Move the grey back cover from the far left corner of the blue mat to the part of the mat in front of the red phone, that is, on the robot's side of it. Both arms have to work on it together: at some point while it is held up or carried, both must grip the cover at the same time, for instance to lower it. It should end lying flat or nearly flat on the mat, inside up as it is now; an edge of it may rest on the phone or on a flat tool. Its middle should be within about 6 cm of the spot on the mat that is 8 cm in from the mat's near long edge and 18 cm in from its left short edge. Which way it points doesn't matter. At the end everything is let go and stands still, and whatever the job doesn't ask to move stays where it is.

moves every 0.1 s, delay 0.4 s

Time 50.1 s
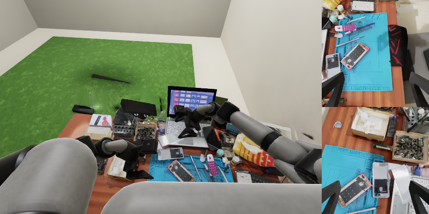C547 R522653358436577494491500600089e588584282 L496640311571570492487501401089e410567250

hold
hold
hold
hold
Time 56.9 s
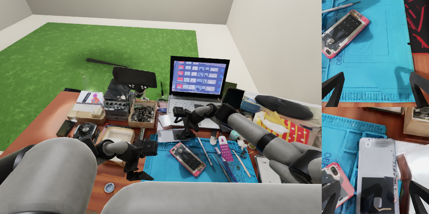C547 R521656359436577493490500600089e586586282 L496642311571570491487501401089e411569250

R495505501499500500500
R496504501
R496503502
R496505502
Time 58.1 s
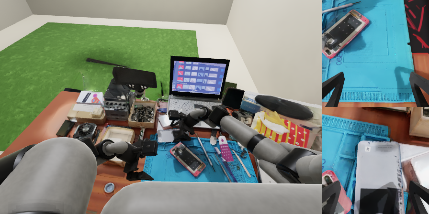C547 R517661358437577491490504599089e581588284 L496642311571570491487501401089e411569250

R500499503
R500500502
hold
hold
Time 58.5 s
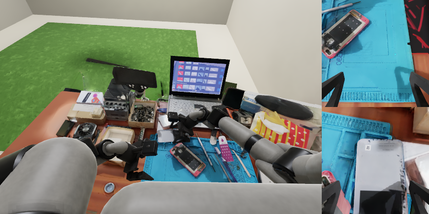C547 R516664358437577490490505599089e579588285 L496642311571570491487501401089e411569250

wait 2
R500500504500501501500
R501501506
R501501506
R500502503
R499504502
R501505501
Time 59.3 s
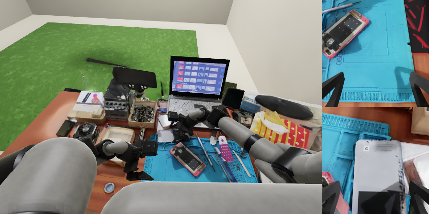C547 R516664359437577491491505599089e578588285 L496642311571570491487501401089e411569250

R501505501
R500504501
R500505501
R500504502
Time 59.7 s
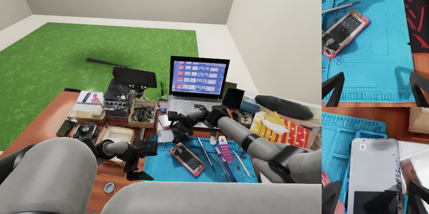C547 R516666359437577491491505599089e577588286 L496642311571570491487501401089e411569250

R500504501
R500504501
R500504502
R501505501
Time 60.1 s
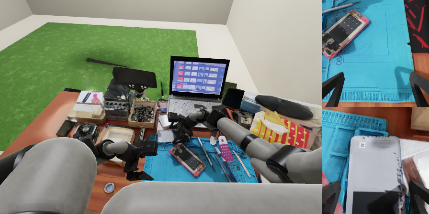C547 R516667359437577490491505599089e576588287 L496642311571570491487501401089e411569250

R500504501
R500504501
R500500500
hold
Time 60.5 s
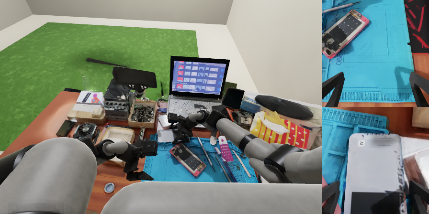C547 R516668359436577490491505599089e575588287 L496642311571570491487501401089e411569250

hold
hold
R501502500
hold
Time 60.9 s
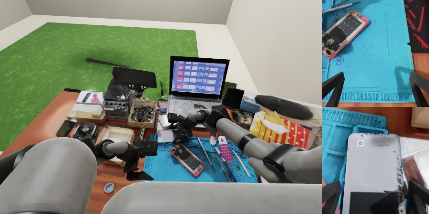C547 R516668360436576491491504599088e574588287 L496642311571570491487501401089e411569250

hold
hold
R500501499500499501491
R500501498500499501491
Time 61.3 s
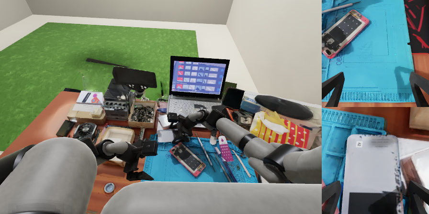C547 R516668360436577491491504600088e574588287 L496642311571570491487501401089e411569250

R501501497500500500495
R501500497
hold
hold
hold
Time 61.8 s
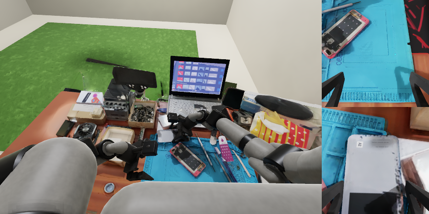C547 R516668360436577491490504599079e575588287 L496642311571570491487501401089e411569250

hold
R500501498499500501495
R500501498499500500495
R501501498500500500495
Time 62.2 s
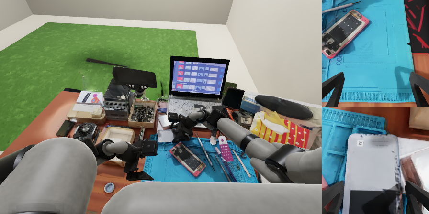C547 R516667360437577491490503599079e576588287 L496642311571570491487501401089e411569250

R500501498500499500495
R500502499500500500495
R500502500500500500495
R500502500500500500495
R500501500500500500495
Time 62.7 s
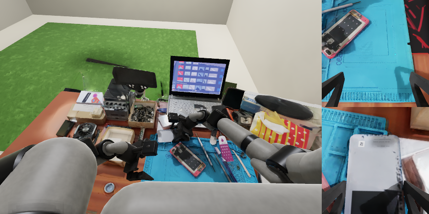C547 R516667360436577491491503599073e576588286 L496642311571570491487501401089e411569250

R500501500500500500508
hold
hold
hold
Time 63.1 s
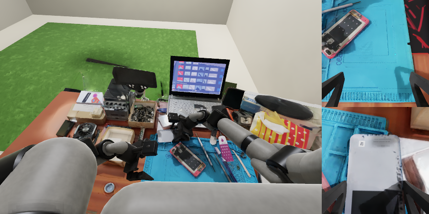C547 R516667360436577491491503599071e576588286 L496642311571570491487501401089e411569250

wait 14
R501494498500500500506 L501501498
R501486497 L502501495500499499500
R502478488 L504502493500498498500
R505474480 L507503490500498497500
R507482479499501500500 L507501492500498497500e498494503
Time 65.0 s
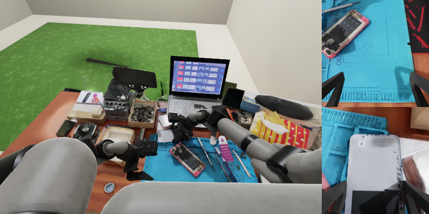C547 R516667359436577491490503599071e577588286 L496642311571570491487501401089e411569250

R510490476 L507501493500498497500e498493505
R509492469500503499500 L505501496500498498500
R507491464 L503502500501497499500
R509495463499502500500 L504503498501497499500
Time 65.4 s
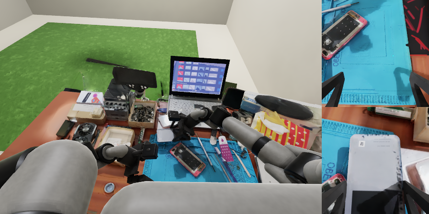C547 R516657353436576492490503599071e587587279 L498643307573568492489501401089e411568249

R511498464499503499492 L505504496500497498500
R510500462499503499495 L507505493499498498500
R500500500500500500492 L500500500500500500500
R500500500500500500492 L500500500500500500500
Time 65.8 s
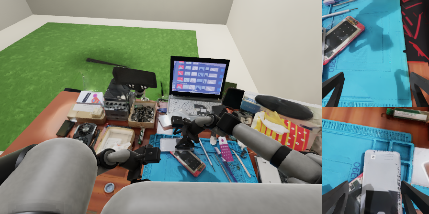C547 R518653342436576494493502600067e595586272 L500643306575566494490502400089e411567250

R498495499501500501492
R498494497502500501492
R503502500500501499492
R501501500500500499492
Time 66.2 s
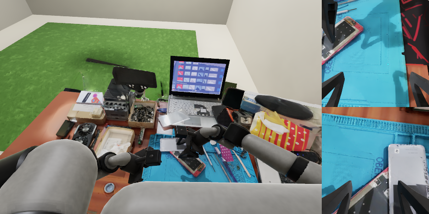C547 R521655333436577494496505600054e601584266 L500644304575565494492501400089e411568249

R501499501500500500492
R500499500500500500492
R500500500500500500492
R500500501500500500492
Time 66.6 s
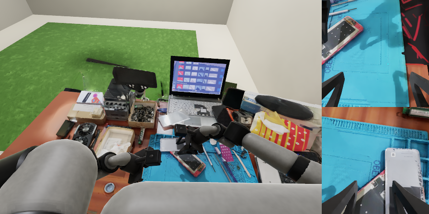C547 R520652333436576496496502600042e601584266 L500644304575565494492501400089e411568249

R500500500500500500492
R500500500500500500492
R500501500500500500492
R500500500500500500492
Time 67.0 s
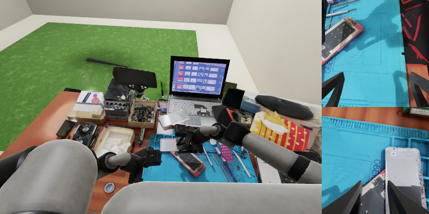C547 R520653333436577496496502600031e602584266 L501644304576565494491501400089e411568249

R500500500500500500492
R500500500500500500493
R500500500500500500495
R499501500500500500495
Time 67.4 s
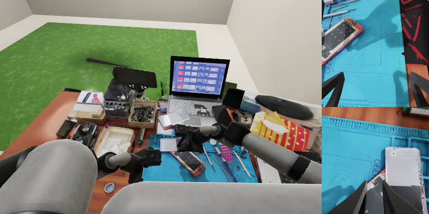C547 R520653333436577496496502600018e602584266 L501644304576565494491501400089e411568249

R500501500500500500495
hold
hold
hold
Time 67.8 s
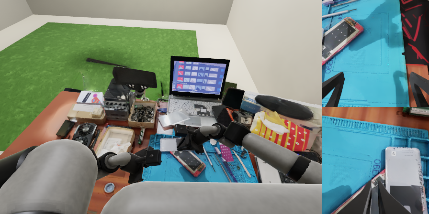C547 R520653333436577496496502600006e602584266 L501644304576565494492501400089e411568249

R506499492500500500540 L502502512500499501500
R513497485500501501540 L504504524500498502500
R519497479500502501540 L505506533500498503500
R523499476500502500540 L503510536500498504500
R522497476500502500540 L505508537501499503500e516521518
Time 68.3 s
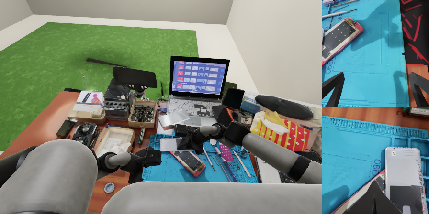C547 R521652333436577496496502600006e602583265 L501644305576565495492501400089e411569249

R521497477501502500531 L505508537501498503500e517518521
R522497476501502500515 L504509538501498504500
R522497475500502500505 L505510536500498504500
R522497477 L506512533499499503500
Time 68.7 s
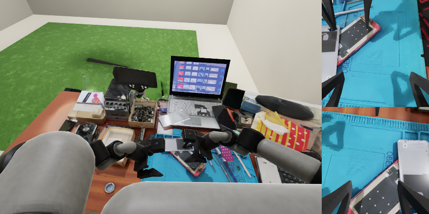C547 R528649323435576497498502600075e610576259 L504646318574567498496501400089e418579252

R519497480 L504513530500499503500
R516498483501501500500 L503512526500499503500
R513499486 L504510519499499503500
R509500490e504482503 L502507512
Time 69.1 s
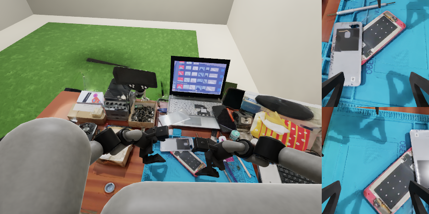C547 R536647314434575499500501600088e617566254 L506650333571570501500501400089e425585260

R507499492500501500500e502484504 L500507509
R508498497 L499510508
R509498501 L499509507500500502500
R505499496 L501506507
